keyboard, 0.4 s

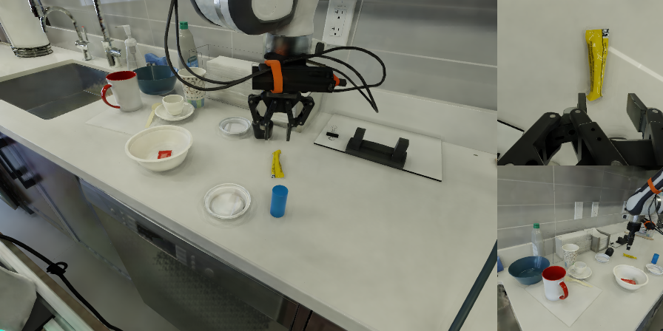R 69 309 499, 0 100 0, -100 0 5, 42. Camera 383, 1 63 78, 100 -1 0

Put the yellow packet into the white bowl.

> d5 f41 w5 q1 x5
